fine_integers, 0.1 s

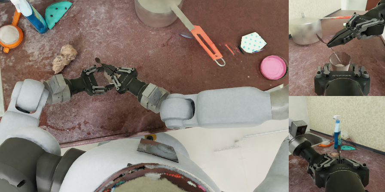R 297 223 144, 34 89 -29, 94 -35 1, 3. L 292 196 57, 56 -66 -51, -76 -64 0, 61. Camera 96 27 1003, 16 5 -99, 27 -96 0
29748,22289,14402,-17227,-12002,-12791,331,29157,19594,5737,21872,-10171,12531,6054

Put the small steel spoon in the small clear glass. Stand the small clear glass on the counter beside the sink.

29641,21206,10810,-17424,-12008,-12691,0,29149,19605,5726,21895,-10170,12519,4828
